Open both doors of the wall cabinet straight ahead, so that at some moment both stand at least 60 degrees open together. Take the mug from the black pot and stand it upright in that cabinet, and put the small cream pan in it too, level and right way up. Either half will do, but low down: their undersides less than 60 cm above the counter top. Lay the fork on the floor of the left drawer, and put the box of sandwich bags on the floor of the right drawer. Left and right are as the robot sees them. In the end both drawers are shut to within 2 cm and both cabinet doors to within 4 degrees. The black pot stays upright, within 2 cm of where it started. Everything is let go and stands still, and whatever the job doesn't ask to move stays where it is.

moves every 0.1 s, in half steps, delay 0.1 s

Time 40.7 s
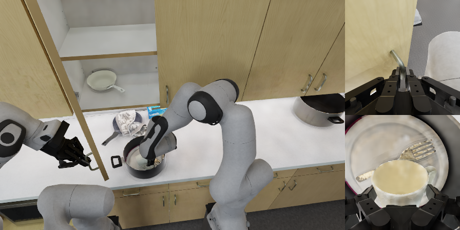C545 R463771427473596499537509407085e537625389 L423678361564577496494500400008e405662254

R494496501
R494496499
R496496499
R496498499502500498460
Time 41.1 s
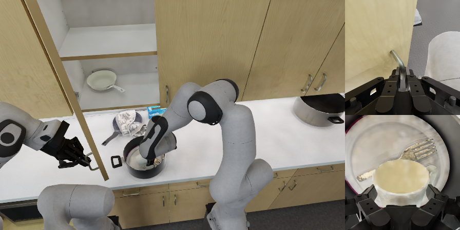C545 R463771427474596499537509407085e537625390 L423678361564577496494500400008e405662254

R496498497502500500460
R498498500502500500460
R500498498500500500460
R502498500500500500460
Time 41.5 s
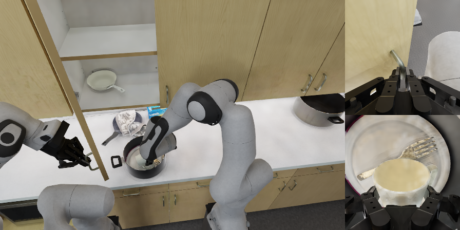C545 R462771427474596500537510408072e537625389 L423678361564577496494500400008e405662254

R502498500500500500460
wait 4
R502490500
R502480500
R502456500
R502434500
R502408498
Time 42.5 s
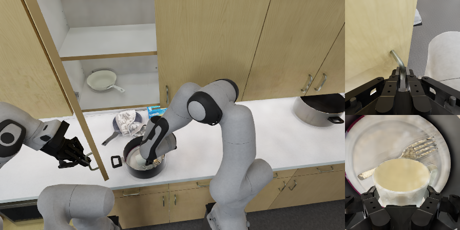C545 R462770427474596500537510408072e538624389 L423678361564577496494500400008e405662254

R505392497
R507410493
R510438489
R512466486
